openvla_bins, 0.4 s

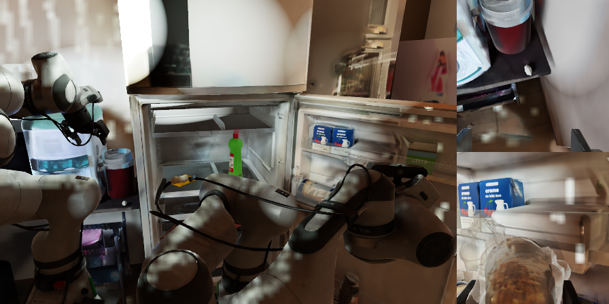R 402 76 836, 13 -27 95, 99 7 -11, 77. L -494 -29 1060, 3 68 74, 100 0 -5, 89. Camera 812, 0 -95 -30

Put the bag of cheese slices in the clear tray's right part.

99 124 119 78 115 148 106 128 128 128 128 128 128 254
